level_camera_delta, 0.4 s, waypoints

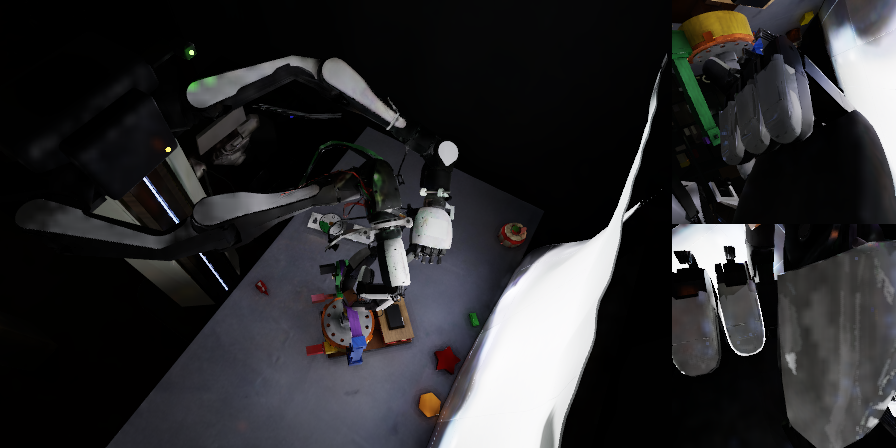R 31 702 229, -61 71 -36, -50 1 86, 20, tips 9 93 77, 10 47 81, 20 75 15, 38 74 5, 55 71 -2. L 144 804 382, -74 66 -12, 17 0 -99, 30, tips 22 -99 76, 22 -42 76, 18 -72 14, 37 -71 3, 52 -70 -7. Camera 951, 0 87 49, 100 0 0

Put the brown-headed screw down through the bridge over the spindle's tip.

R501500501500500500518t500500500 L500500500500500500505t500500500i500499500l500500500
